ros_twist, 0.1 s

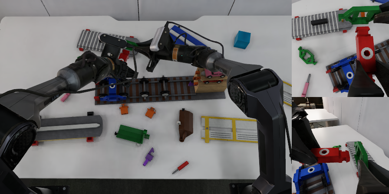R 492 26 143, 35 90 -27, 93 -36 2, 8. L 410 95 147, 48 -16 -86, -35 -94 -2, 26. Camera 11 5 845, 38 0 -92, -2 -100 -1

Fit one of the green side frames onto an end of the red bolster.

right_twist: {linear: {x: -0.005, y: 0.004, z: 0.005}, angular: {x: 0.00, y: 0.00, z: 0.00}}
right_gripper: {position: 0.000}
left_twist: {linear: {x: -0.004, y: -0.004, z: -0.002}, angular: {x: 0.00, y: 0.04, z: 0.02}}
left_gripper: {position: 0.000}
